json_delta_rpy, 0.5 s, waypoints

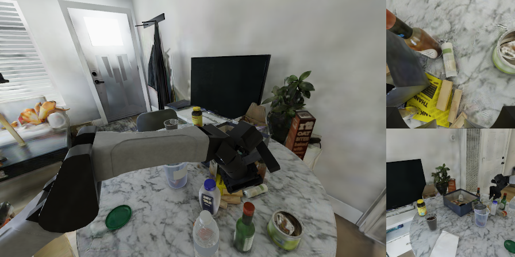R 560 -220 119, 55 -13 -83, -63 -72 -31, 40. Camera 224 -354 511, 67 59 -45, 64 -77 -5

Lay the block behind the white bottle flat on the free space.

{"arm": {"position": {"x": 13.3, "y": -7.6, "z": -47.4}, "rotation": {"roll": 5.8, "pitch": -1.3, "yaw": -11.4}}}
